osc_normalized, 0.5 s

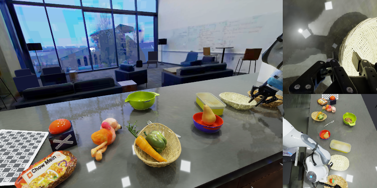R 480 -287 47, 37 27 -89, 70 55 45, 34. Camera 2 608 421, 88 -31 -35, -35 -93 -5

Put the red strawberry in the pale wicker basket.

[-0.033, -0.256, 0.392, -0.020, 0.231, -0.377, -0.15]
